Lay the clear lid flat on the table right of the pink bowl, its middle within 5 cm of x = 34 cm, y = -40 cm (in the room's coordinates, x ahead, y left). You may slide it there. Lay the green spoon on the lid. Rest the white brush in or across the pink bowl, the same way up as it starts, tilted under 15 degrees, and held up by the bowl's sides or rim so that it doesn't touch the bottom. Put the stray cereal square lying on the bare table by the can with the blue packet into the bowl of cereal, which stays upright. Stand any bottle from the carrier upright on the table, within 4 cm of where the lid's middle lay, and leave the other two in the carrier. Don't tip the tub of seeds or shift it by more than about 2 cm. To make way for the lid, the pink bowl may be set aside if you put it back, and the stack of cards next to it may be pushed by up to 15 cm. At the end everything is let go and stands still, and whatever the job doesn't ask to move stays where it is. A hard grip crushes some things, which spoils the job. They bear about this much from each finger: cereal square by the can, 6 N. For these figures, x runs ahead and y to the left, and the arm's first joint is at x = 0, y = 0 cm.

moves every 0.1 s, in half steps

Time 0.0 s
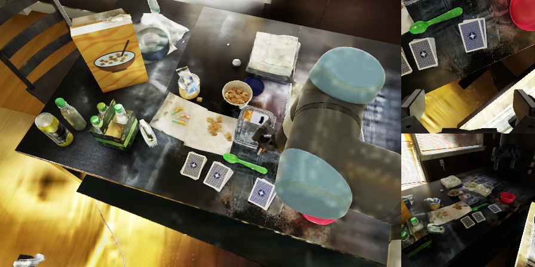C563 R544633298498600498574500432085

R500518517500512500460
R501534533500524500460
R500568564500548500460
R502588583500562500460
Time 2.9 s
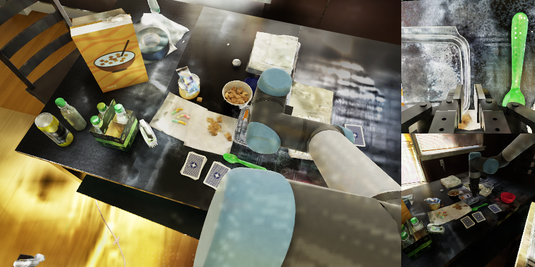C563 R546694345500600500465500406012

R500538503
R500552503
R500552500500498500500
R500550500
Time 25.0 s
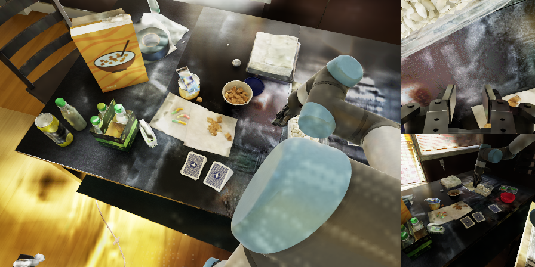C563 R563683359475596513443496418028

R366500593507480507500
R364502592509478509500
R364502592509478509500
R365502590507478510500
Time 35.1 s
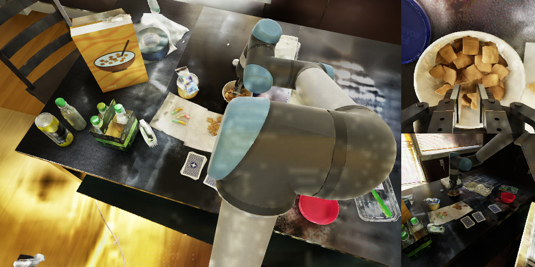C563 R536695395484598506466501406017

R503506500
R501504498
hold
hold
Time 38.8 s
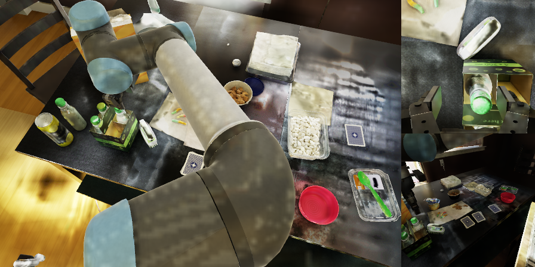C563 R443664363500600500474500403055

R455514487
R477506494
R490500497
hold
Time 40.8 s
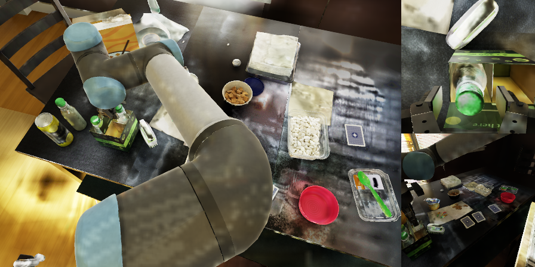C563 R437675362500600500474500403046

R501500498500500500460
R500500500500500500462
R500496500500500500475
R500498500500500500474
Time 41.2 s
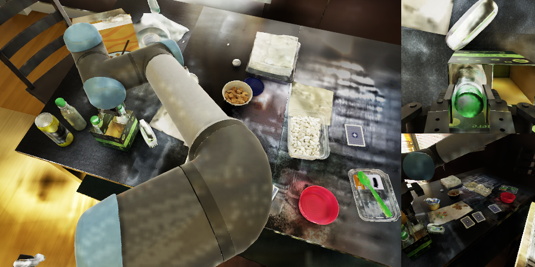C563 R437675362500600500474500403026

R500498500500500500475
hold
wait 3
R500472500
R500446500
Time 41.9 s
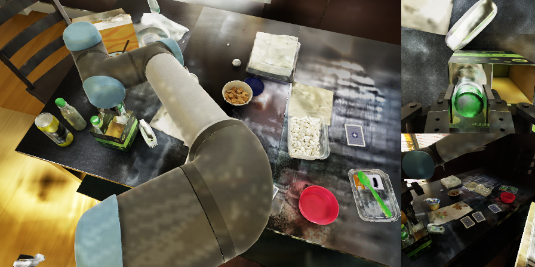C563 R437673362500600500474500403026

R500404500
R499382502
R499364502
R500364500
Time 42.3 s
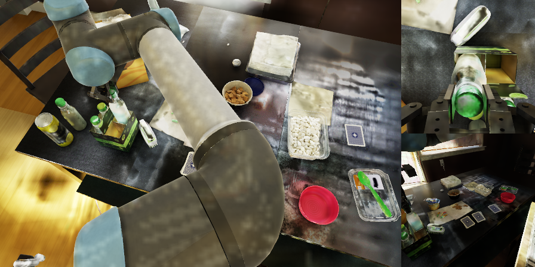C563 R437653362500600499474499403026

R501376498
R503386500
R533418502
R563436501
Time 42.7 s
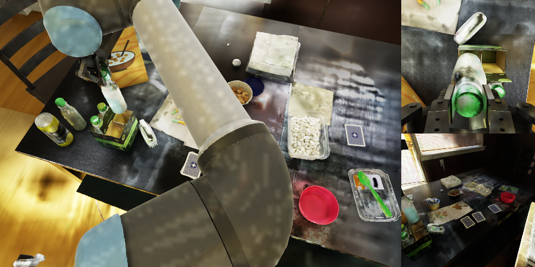C563 R440635362500600500474500403026

R612476502
R638496504
R657516505
R657516505
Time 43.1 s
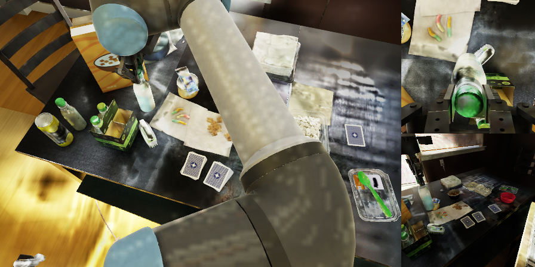C563 R464635362500600500474500403026

R658520504
R660520505
R660520505
R658520504
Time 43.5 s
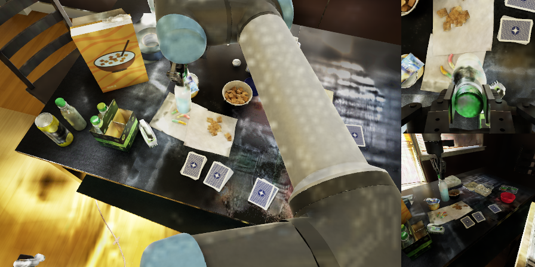C563 R493639363500600500474500403026

R658522504
R658522504
R658522504
R656522502
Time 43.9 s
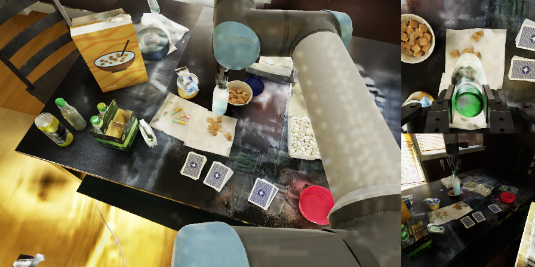C563 R522643364500600500474500403026

R656528502
R654534503
R629558502
R608580502
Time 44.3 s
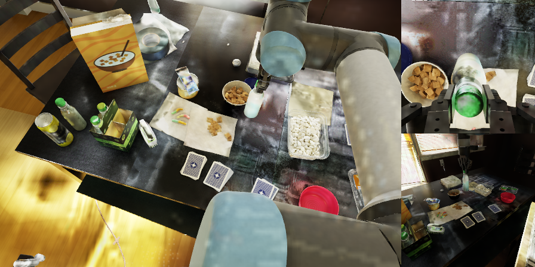C563 R547651365500600500474500403026

R562598500
R530602500
R504590498
R502578497
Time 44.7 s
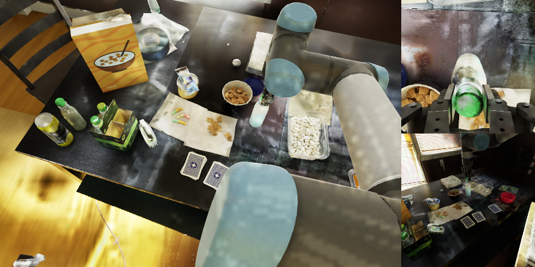C563 R553667365500600500474500403026

R502554497
R501542498
R503528500
R501528498
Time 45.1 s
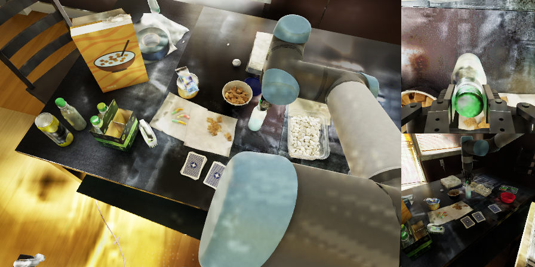C563 R553673365500600500474500403026

R502518497
R502512497
R501506498
R501506498
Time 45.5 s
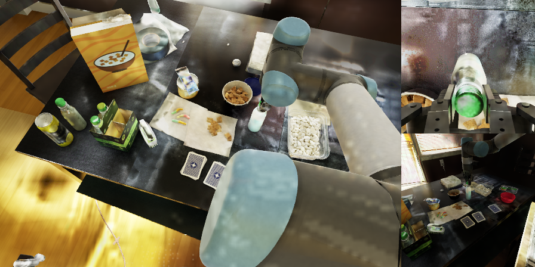C563 R553675365500600500474500403026

R501506498
R501504498
hold
hold
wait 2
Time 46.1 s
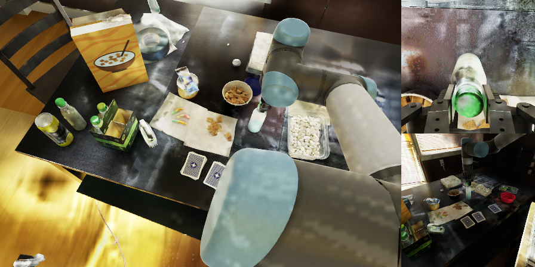C563 R553675365500600500474500403026

R500500500500500500525
R500500500500500500525
R500500500500500500525
R500500500500500500517
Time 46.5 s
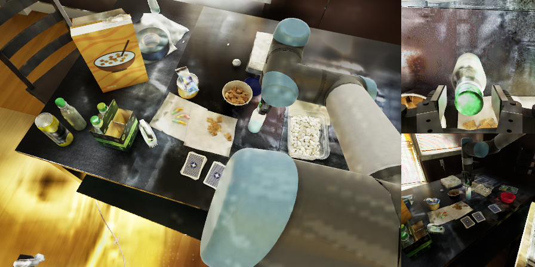C563 R553675365500600500474500403048

R500500500500500500505
hold
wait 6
R500474500502506501500
R500446500503512502500
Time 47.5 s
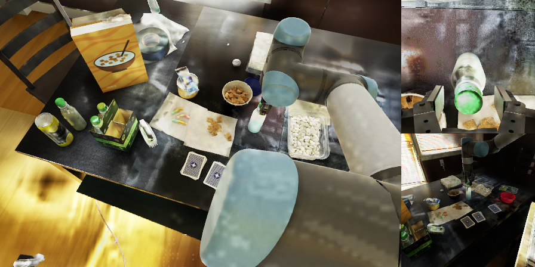C563 R553673365499600500472500404050

R491424499505516504500
R484420498504518505500
R438442490505522506492
R399464483507526507492
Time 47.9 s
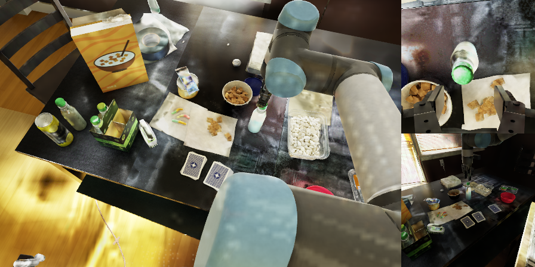C563 R547662363496600503460501408046

R356492474510530507493
R346502474509534509500
R336512470509534509500
R338512471507534510500
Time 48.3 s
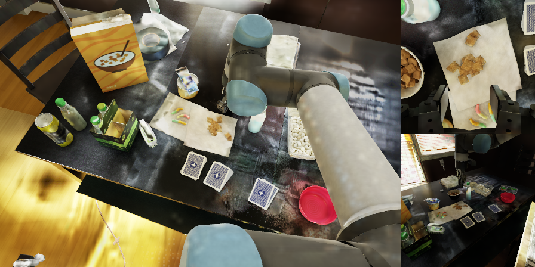C563 R519664358492599509442502419042

R336512470509534509500
R338512471509536509500
R337514469509536509500
R337516469507534510500
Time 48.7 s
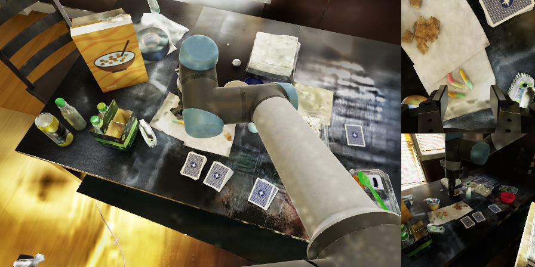C563 R490667353489598516425502434042

R339522470507534510500
R342528472507534510500
R371554483505526506500
R396576496502516504500
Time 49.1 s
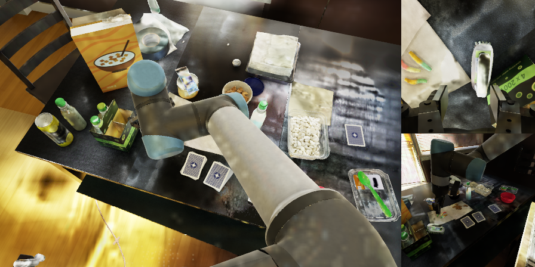C563 R464674349487597522414500450042

R441584509
R465580514
R487560515
R489548512
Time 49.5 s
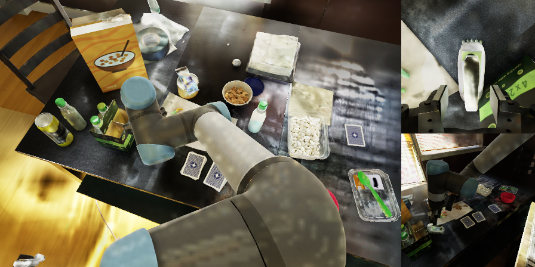C563 R458688352487597522413500451042

R494522505
R494508501
R496496499
R496496499
R497496500
R497498500
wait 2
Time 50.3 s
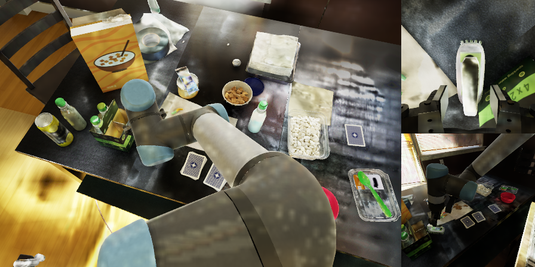C563 R457690352487597522413500451042

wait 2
R495512506
R490528510502504501500
R488542513
R492546511
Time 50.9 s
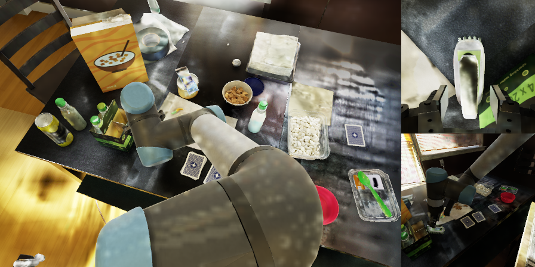C563 R456694354487596523412500453042

R496540509
R496534505
R498520503
R500510500
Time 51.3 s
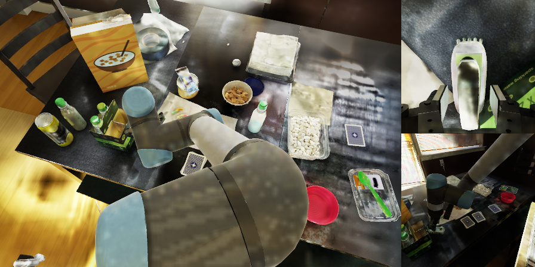C563 R455699355487596523412500453042

hold
R501500498
R501500498498500499460
R500500500498500499460
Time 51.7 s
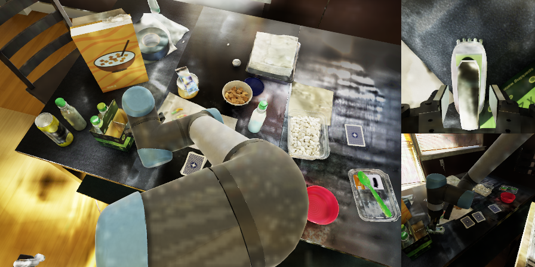C563 R455699355488597523412500453033

R500500500500500500460
R500502500500500500474
R501502498500500500482
R501502498500500500483
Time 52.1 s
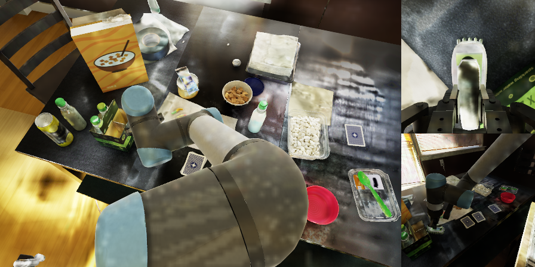C563 R455699355488597523412500453017

R501502498500500500483
hold
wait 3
R505478494
R507454487
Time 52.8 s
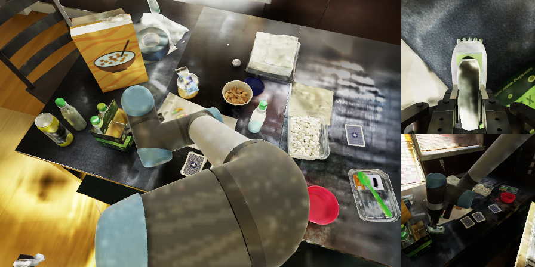C563 R455697354488597523412500453017

R511422481
R515408479
R534408470
R553418464
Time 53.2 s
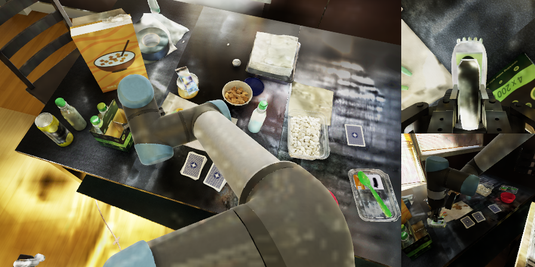C563 R459682350488597523412500452017

R588442453
R612458448
R634478442
R639488441
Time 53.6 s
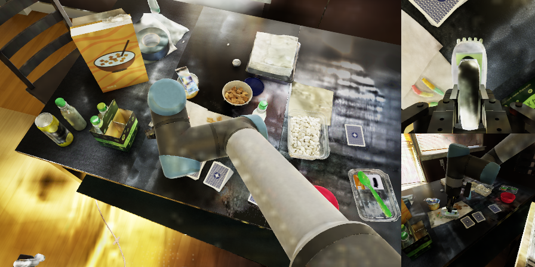C563 R480676339488597522412500452017

R642496440
R642496440
R642496440
R642496440
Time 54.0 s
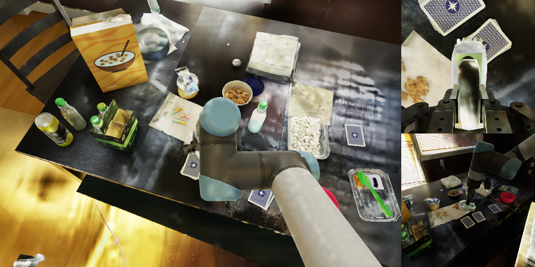C563 R506676328488597523412500452017

R642498440
R642498440
R643498439
R642498440
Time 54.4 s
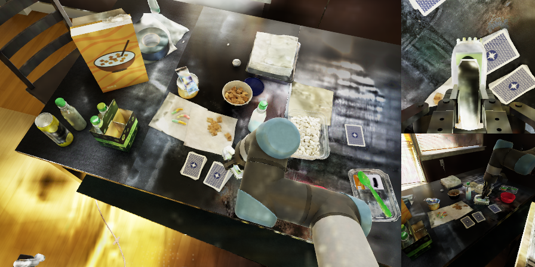C563 R532676317488597523412500452017

R643498439
R642500437
R642500437
R641500439
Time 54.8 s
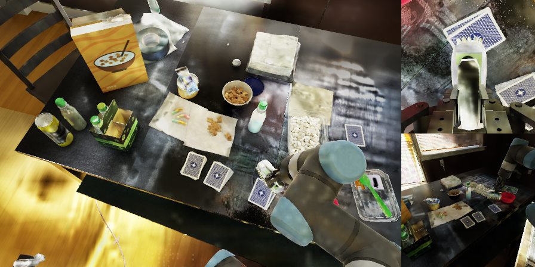C563 R558676305487597523412500452017

R639498441
R638500439
R626502446
R617502451
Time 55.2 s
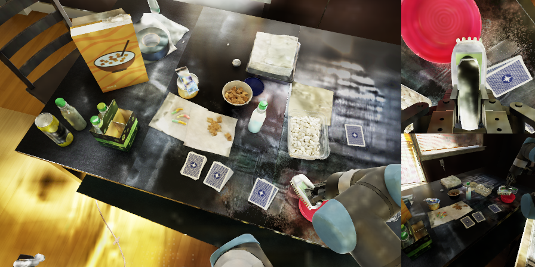C563 R582676295487597523412500452017

R591512463
R577520469
R545528483
R524530490
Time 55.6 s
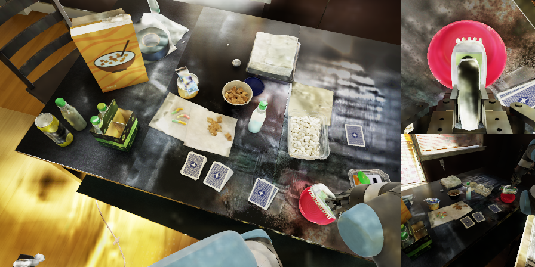C563 R593680290487596523412500452017

R507520497
R503510500
hold
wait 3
R502512501
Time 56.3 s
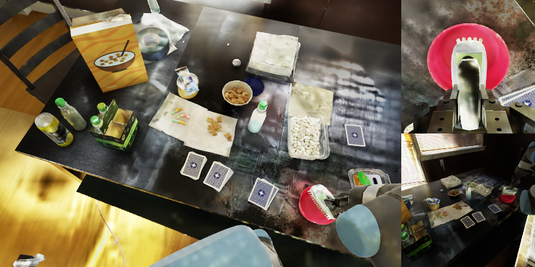C563 R594682290488596523412500453017

R502526501
R500530503
R499524502
R499520502
